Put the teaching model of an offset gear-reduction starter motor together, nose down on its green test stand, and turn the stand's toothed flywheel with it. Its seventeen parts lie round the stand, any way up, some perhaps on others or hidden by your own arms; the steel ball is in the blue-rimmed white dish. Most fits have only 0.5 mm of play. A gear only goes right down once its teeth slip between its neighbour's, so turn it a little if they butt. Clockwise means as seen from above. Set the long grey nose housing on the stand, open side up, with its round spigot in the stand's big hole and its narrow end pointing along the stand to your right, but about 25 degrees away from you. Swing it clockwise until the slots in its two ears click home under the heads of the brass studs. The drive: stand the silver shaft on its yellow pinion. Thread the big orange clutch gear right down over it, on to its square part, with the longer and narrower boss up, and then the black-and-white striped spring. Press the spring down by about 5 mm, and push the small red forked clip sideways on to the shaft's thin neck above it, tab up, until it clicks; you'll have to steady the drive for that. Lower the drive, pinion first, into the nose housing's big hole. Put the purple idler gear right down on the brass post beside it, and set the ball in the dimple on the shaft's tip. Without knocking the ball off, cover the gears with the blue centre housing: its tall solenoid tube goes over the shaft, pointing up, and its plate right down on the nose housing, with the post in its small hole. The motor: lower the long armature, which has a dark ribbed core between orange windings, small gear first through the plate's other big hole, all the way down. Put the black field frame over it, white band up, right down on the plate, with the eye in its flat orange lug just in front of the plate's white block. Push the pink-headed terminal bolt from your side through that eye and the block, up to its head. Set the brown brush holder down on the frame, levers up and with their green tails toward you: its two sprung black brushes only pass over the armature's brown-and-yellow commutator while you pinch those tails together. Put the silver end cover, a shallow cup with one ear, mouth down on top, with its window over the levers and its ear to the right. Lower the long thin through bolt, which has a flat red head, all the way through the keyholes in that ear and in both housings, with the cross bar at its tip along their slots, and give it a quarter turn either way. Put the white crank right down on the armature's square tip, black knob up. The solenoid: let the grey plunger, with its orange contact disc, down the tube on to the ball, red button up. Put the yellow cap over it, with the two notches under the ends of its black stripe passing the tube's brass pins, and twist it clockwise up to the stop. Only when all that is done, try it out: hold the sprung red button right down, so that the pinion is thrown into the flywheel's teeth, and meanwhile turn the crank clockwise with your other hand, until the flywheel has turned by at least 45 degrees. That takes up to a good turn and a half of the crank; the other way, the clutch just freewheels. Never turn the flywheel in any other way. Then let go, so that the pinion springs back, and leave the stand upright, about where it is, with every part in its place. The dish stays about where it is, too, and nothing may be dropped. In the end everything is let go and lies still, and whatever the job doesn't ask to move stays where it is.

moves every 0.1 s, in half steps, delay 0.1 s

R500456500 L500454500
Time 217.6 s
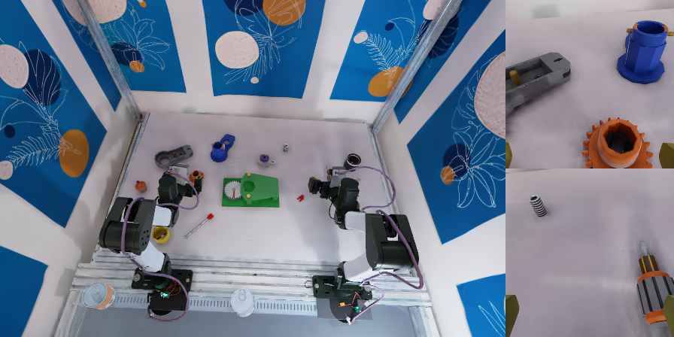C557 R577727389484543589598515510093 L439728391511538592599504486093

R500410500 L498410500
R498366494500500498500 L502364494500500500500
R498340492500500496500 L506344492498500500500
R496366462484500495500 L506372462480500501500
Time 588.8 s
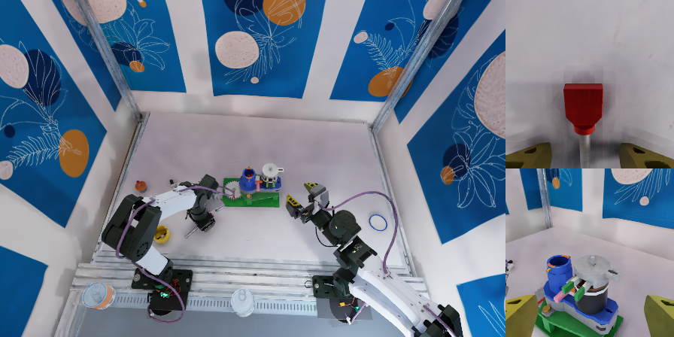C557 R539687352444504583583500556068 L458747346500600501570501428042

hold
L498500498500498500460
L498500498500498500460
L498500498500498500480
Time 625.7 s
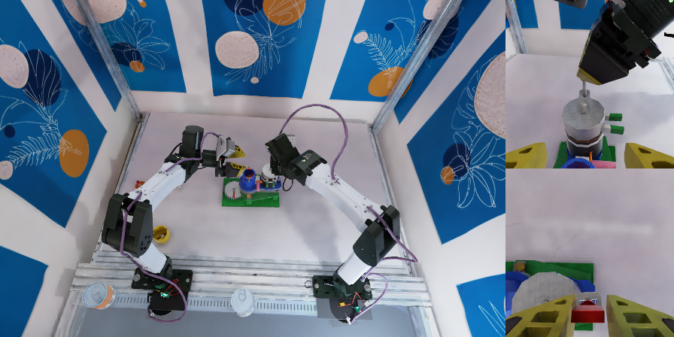C557 R530692382501577563600497501017 L499684377597524510510500400048

R498504496
hold
hold
hold
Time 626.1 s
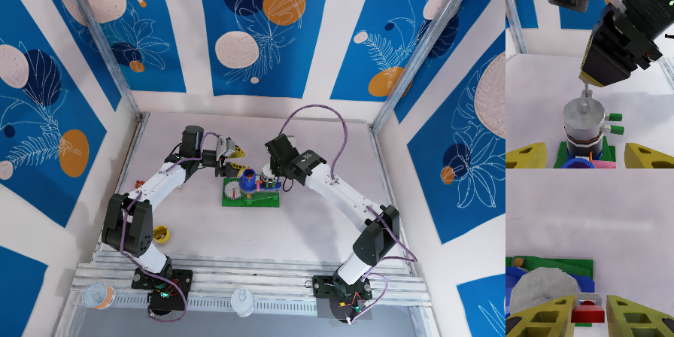C557 R530693382502578562600497502017 L499684377597524510510500400048

R500498502
hold
hold
hold
hold
hold
R498498502502502502490
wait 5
R498510502
R498520502
R498520500
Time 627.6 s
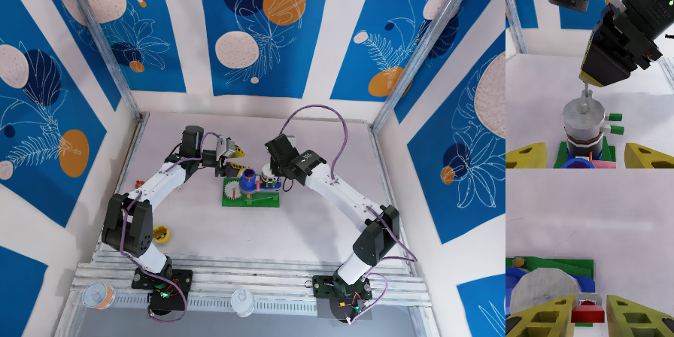C557 R530693382502578562600497501017 L499684377597524510510500400048

R500526500
R500526500
R500528498
R502526498
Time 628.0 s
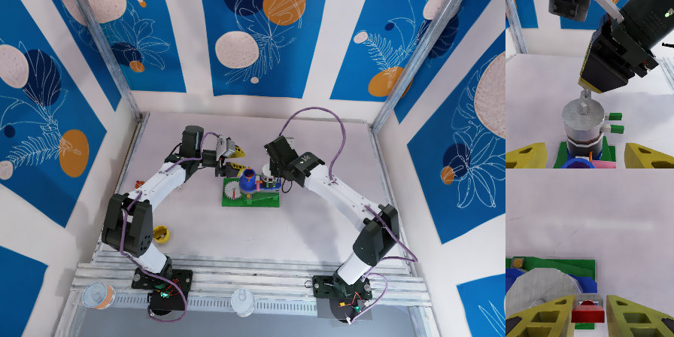C557 R530696382501578562600498501017 L499684377597524510510500400048

R502524498
R502526498
R502520498
R504512498
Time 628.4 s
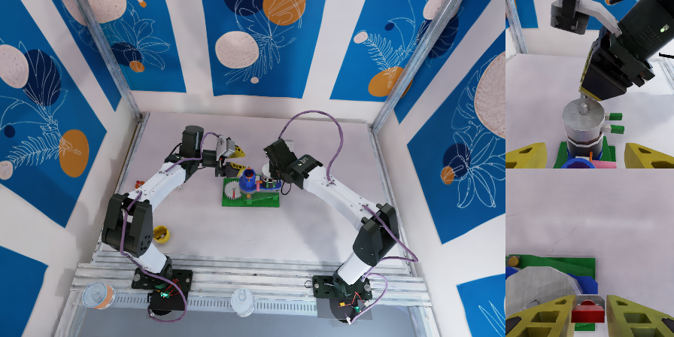C557 R530699382502578562600498500017 L499684377597524510510500400048

R502506498
R502506498
R502506498
R502506498
R504506498
R502506498
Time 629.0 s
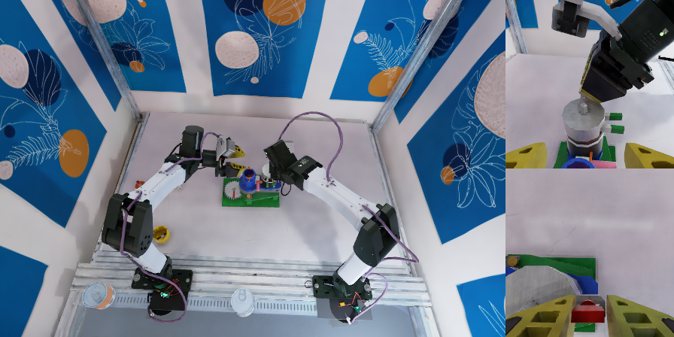C557 R530700382501578563600498500017 L499684377597524510510500400048

R502506500
R502506500
R502506500
R502506500
R502504502498486498490
R502504504500470498490
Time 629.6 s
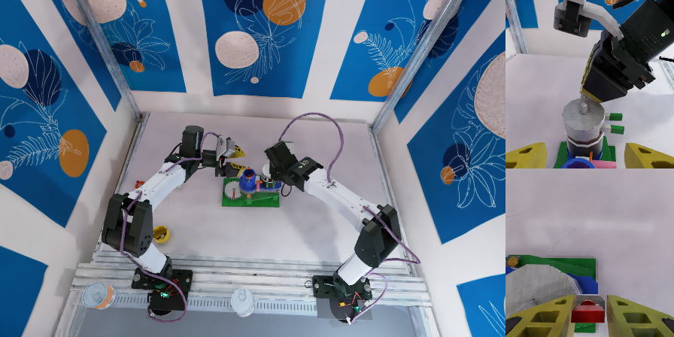C557 R530700382501577563600499501017 L499684377597524510510500400048

R500504504500456498490
R496504504498448498490
R496504504498444498490
R494504502498442498490
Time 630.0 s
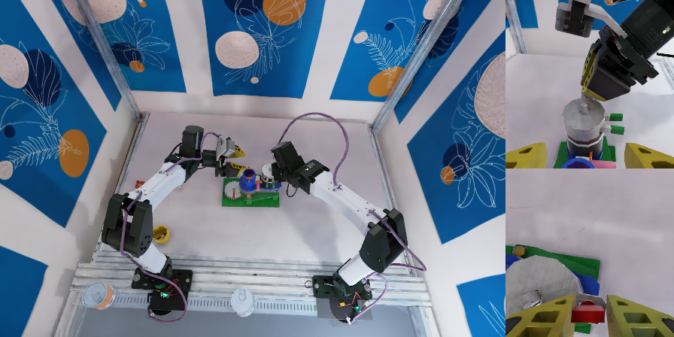C557 R530700381490577563598498518017 L499684377597524510510500400048

R494504502498440498490
R494504502500440498490
R494504500500438498490
R494502500500438498490
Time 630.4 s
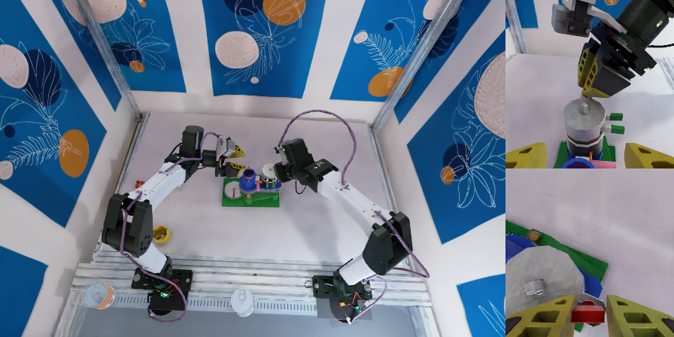C557 R530700381474577558591499542017 L499684377597524510510500400048

R492502498502438498490
R492502498502438498490
R492502498502438498490
R492502500500438498490
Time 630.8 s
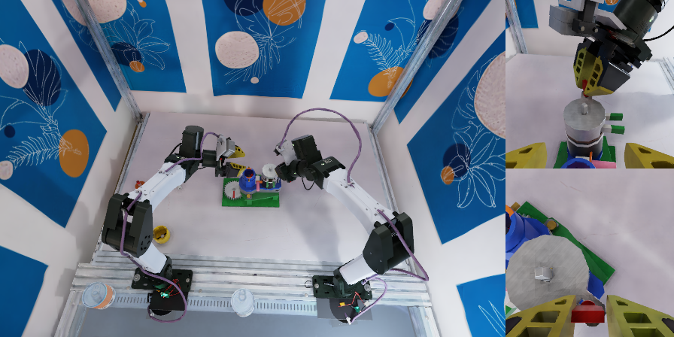C557 R530700381458577549575498567017 L499684377597524510510500400048

R492502500500438498490
R492500498500438498490
R492502498500436500490
R494500498502436500490
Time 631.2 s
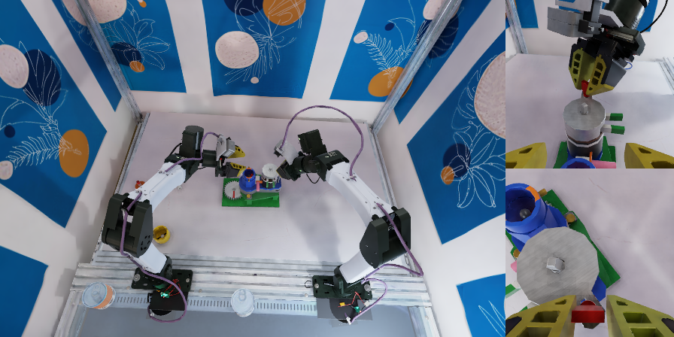C557 R529700381449577538558498582017 L499684377597524510510500400048

R494500498502438500490
R496500496502438500490
R496500496502438500490
R496500496502438502490
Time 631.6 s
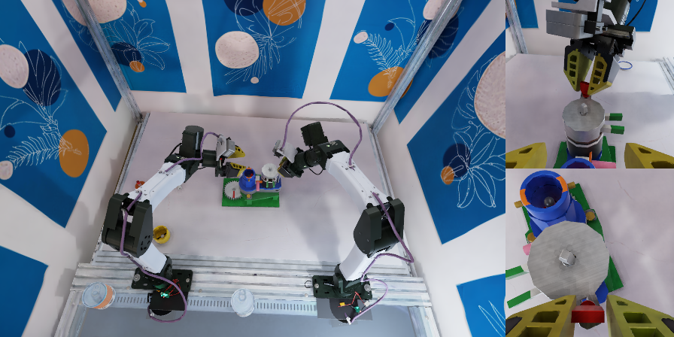C557 R529700381441578521531498595017 L499684377597524510510500400048

R498500496502438502490
R498500494502438504490
R500500494502452504490
R500502494502468506490
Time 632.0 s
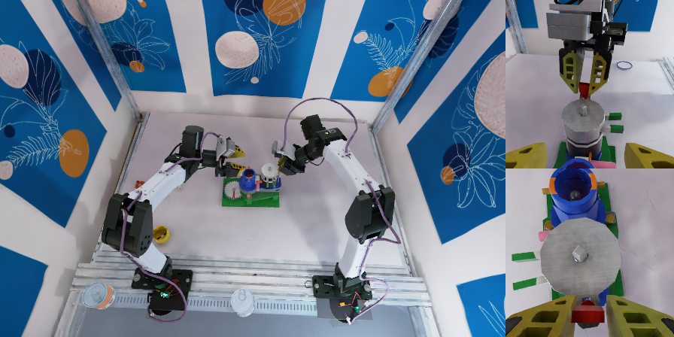C557 R529700381439579505506498600017 L499684377597524510510500400048

R500502496502480506490
R500500500500488506490
R500500500498490506490
R500500502496492506490
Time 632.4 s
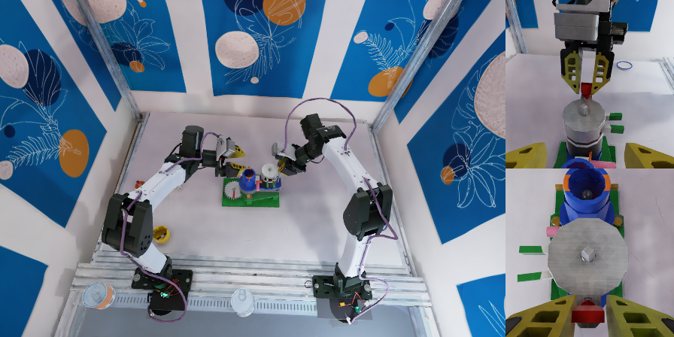C557 R529700380438578503500496600017 L499684377597524510510500400048

R500500502496494504490
hold
hold
hold
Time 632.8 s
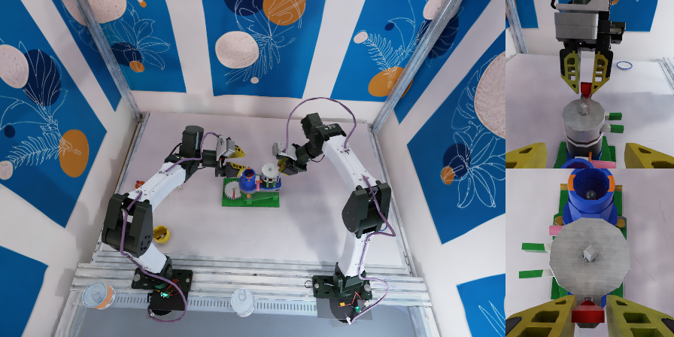C557 R529700380437578501497497600017 L499684377597524510510500400048

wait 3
R498500500500504500490
R498500500502504498490
R500500500502504498539
R500500500502504498539
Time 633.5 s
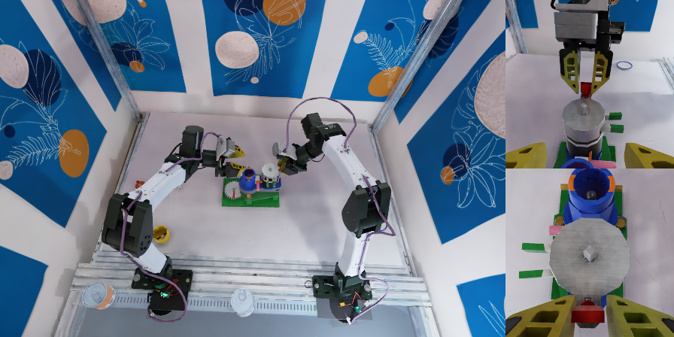C557 R529700381437577501497497600023 L499684377597524510510500400048

R502500498502504498526
R504500494
R504496492
R504490494
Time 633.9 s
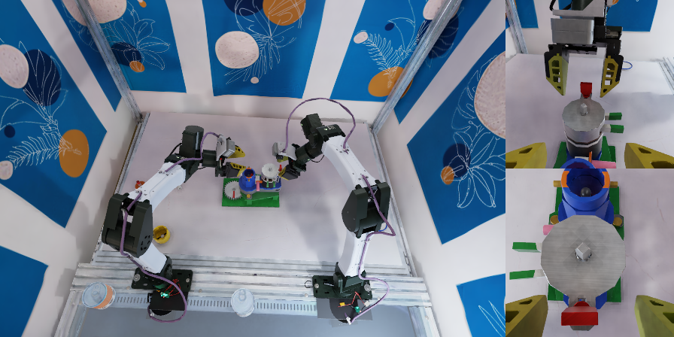C557 R529701381437578502499497600055 L499684377597524510510500400048

R502488494
R502486496
R502486494
R500486494
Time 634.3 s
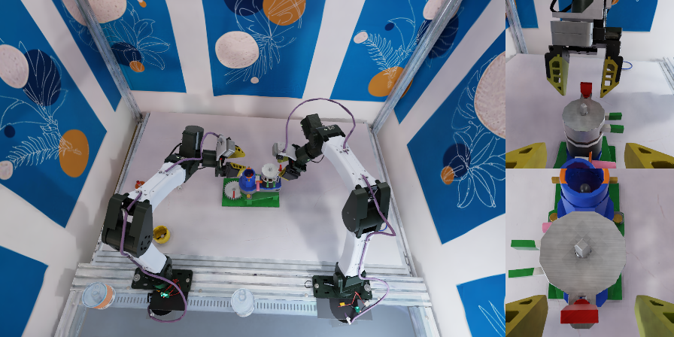C557 R529701381438578502499497600055 L499684377597524510510500400048

R500490496
R500496498
hold
hold
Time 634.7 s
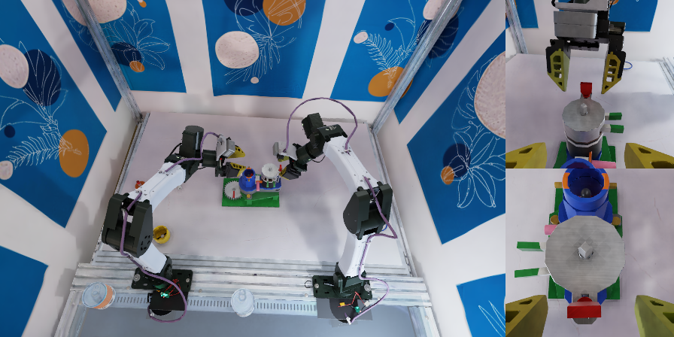C557 R530700381437578504499495600055 L499684377597524510510500400048

R510492492496498500500 L486514505490490506500
R519482485494498498500 L472528507479480513500
R536458492496498500500 L454540510469470519500
R548434502502500500500 L442544509463464522500
R542444506 L454530500471472515500
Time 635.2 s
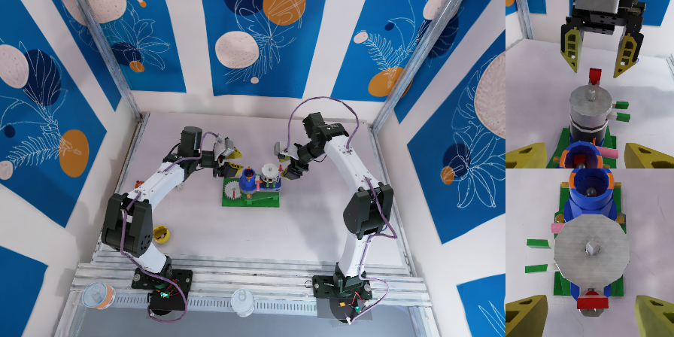C557 R532696380438578503500495600055 L495688379594530515518492402048

R526474497 L452526496471472515506
R509502486492494500500 L450528496469470517506
R504506490492494500500 L440532497465464520505
R502504494494496500500 L436536497461462522500
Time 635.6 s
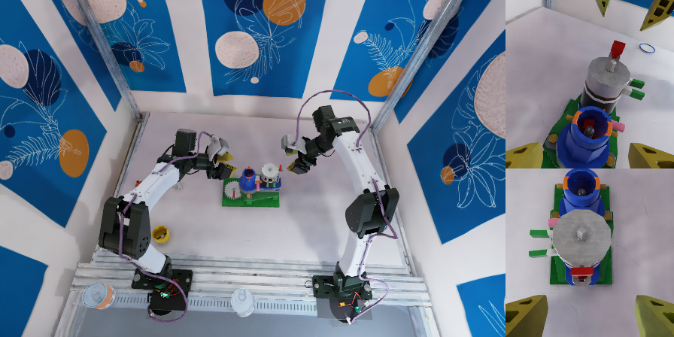C557 R536691381438578506501493600055 L488693381588541523533480408054

R502504496494496502500 L434536497461462522500
R500504500 L434536497461460522500
R500506502 L434532499463460522500
R500508504 L434526501463460522500
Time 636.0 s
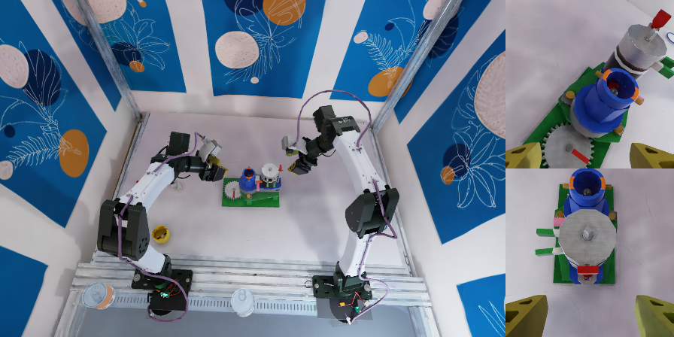C557 R536690380438578504499494600055 L477702382577557529554467423055

R498506502 L434520503465460522505
L434518505467460522505
L434524505465460522505
L434530505463460522500
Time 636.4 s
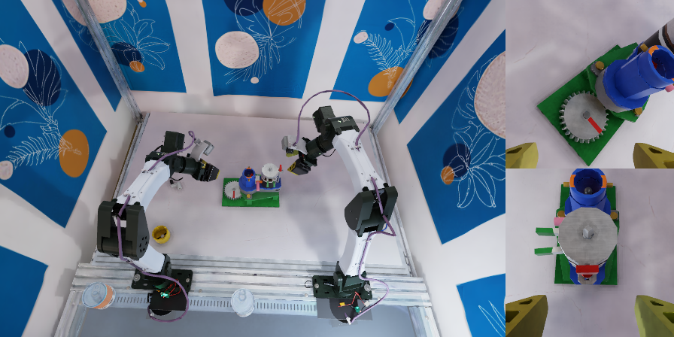C557 R536691381437578503499496600055 L469705383566568532569463438060

L434534507461460522500
L434538505459460522500
L432538503459460522500
L432538501459460522500
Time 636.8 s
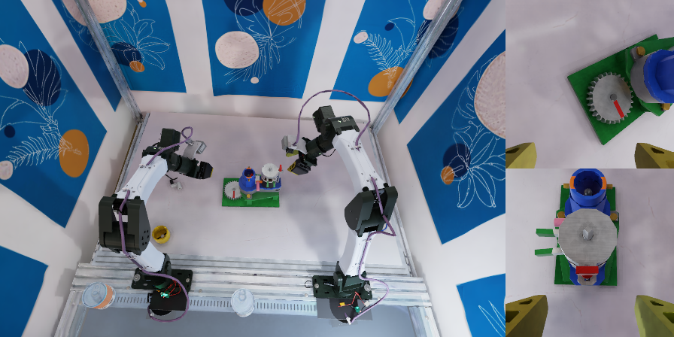C557 R536691381437578503499496600055 L458711384551581529584461461061

L432536501459460522506
L432536499459460524506
L432536497459460524505
L432536495459458524500
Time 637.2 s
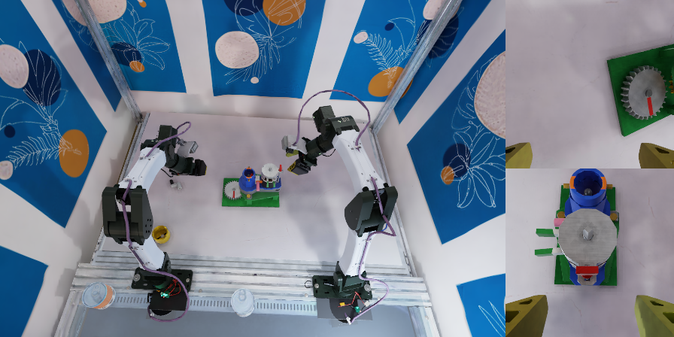C557 R536691381437578503499496600055 L450717386539589523592465481067

L432536493459458524500
L430536491457458524500
L430534491457460524500
L429534489457460524500
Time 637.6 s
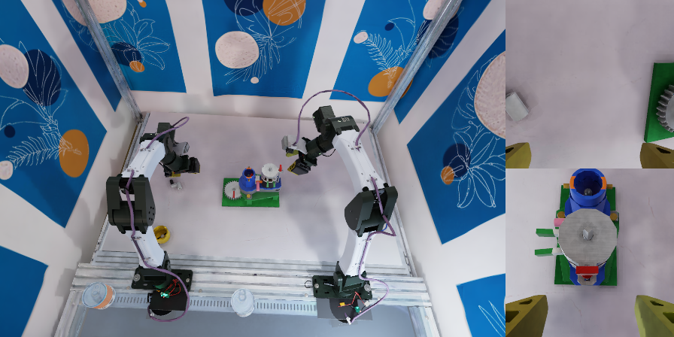C557 R536691381437578503499496600055 L441722388526596513596473505068

L433534489459462524505
L441532489461466522505
L448526490465470518500
L461518486473476513500
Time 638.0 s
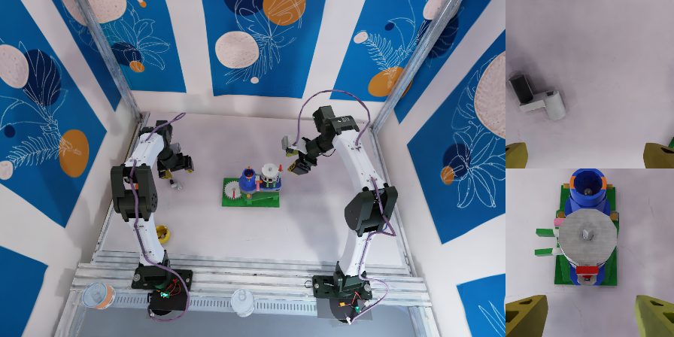C557 R536691381437578503499496600055 L432728390516599501596484524073

L465512482475480513500
L471510479477482513500
L471510483478484511500
L473512481478486511500
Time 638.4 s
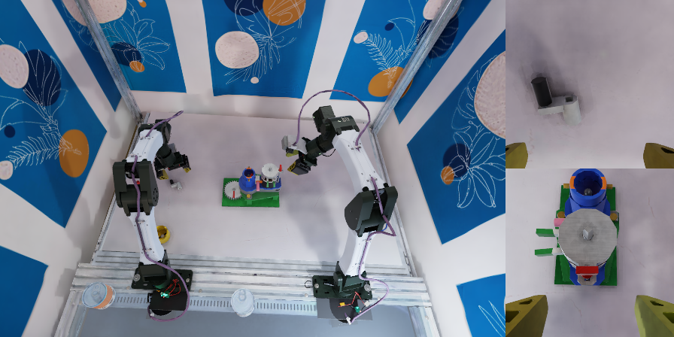C557 R536691381437578503499496600055 L428730391513599495594490534073

L473510481478486509500
L473510483478486511500
L475510483478488509500
L479508479480490509500
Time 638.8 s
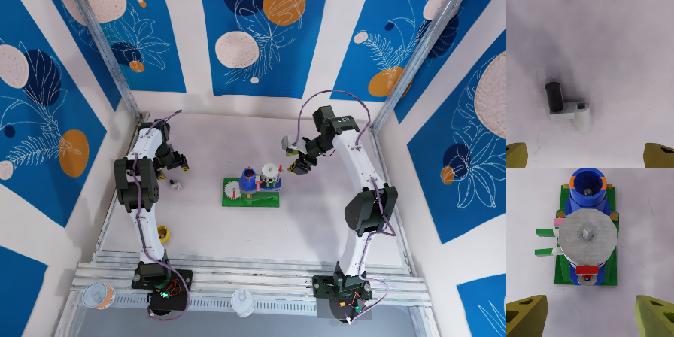C557 R536691381437578503499496600055 L425732392511599491592494539073

L485504477482492507500
L489500476486494507500
L491500478486496505500
L491500480488498505500
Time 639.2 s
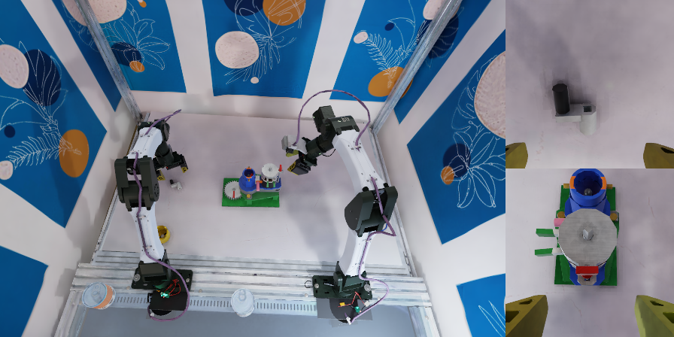C557 R536691381437578503499496600055 L424733392510599489591496542073

L491500480488498505500
L491500482490498504500
L493502486492498502500
L496500492
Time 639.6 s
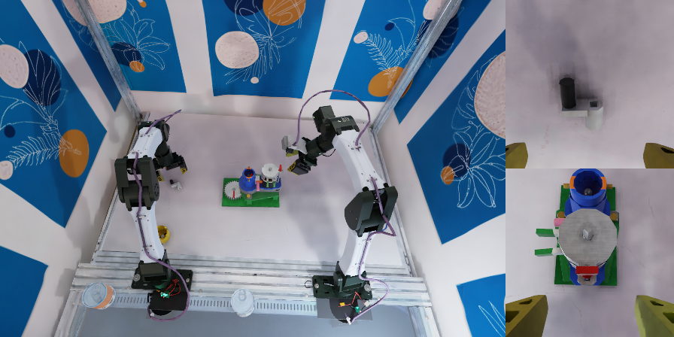C557 R536691381437578503499496600055 L423733389508599485591499542073

hold
hold
hold
hold
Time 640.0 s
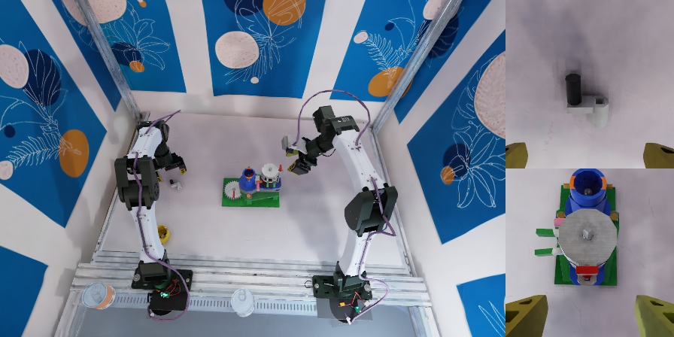C557 R536691381437578503499496600055 L423733389508598484590500543073

L504522498
L506540496500500498500
L508552496
L508554498502500496500
L510550504504500496500
L510544506506500496500
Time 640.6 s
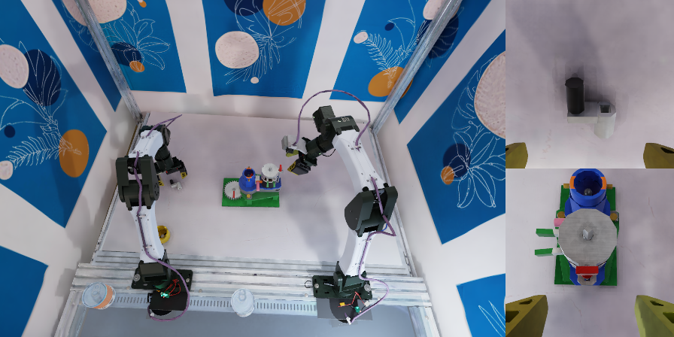C557 R536691381437578503499496600055 L423738387508598481590501543073

L508538506506500496500
L510534506504500496500
L510532504
L512534503
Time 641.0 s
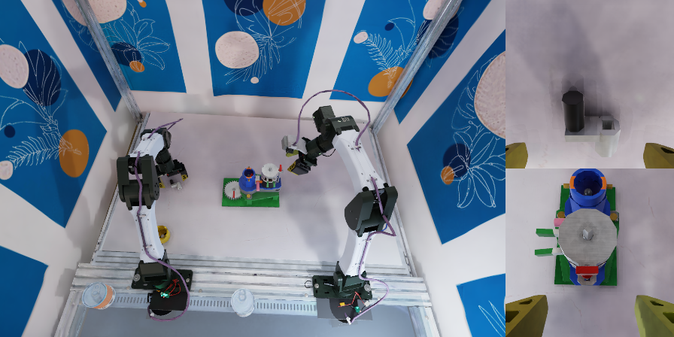C557 R536691381437578503499496600055 L423741387508598482590501543073

L512534499
L512530501
L512524501
L512520501
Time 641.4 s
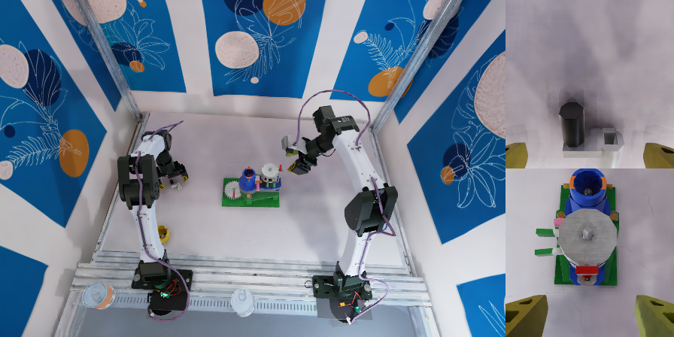C557 R536691381437578503499496600055 L423744387508598482590501543073

L512518501
L514516499
L514516499
L514516499
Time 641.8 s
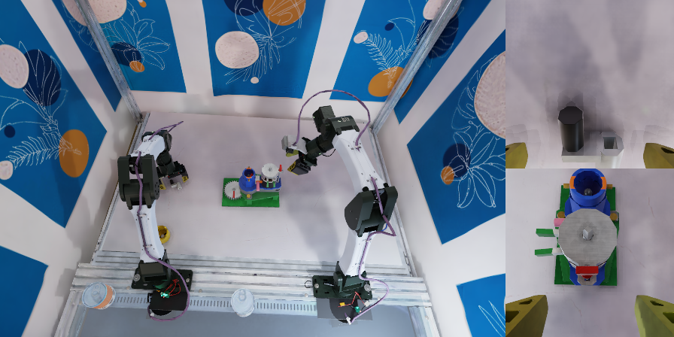C557 R536691381437578503499496600055 L423745387508598482590501543073

L510512502
L508504504
L506502504
L506502500
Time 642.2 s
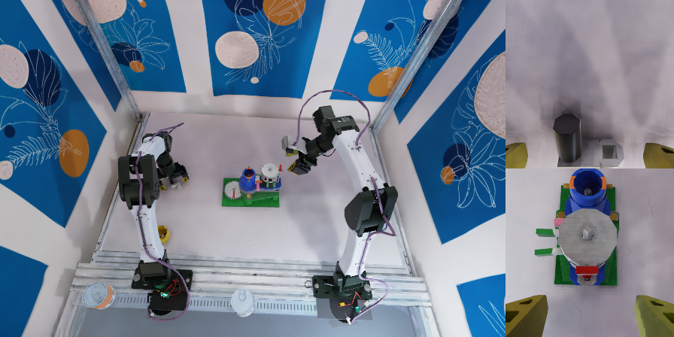C557 R536691381437578503499496600055 L423746387509598483590499544073

L504500498
hold
hold
hold
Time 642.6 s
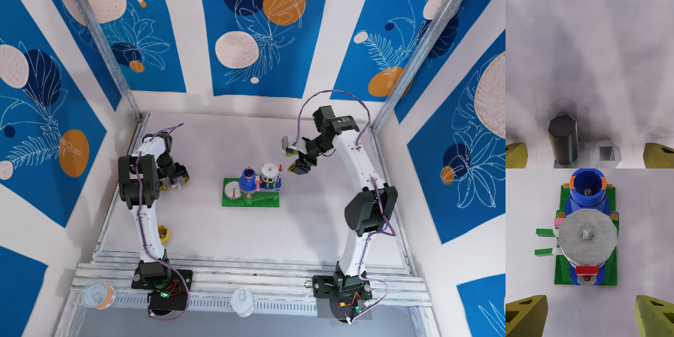C557 R536691381437578503499496600055 L424747387510598483590499544073

hold
L500498500500502500460
L500498500500502500460
L500498500500502500472
L500498500500502500490
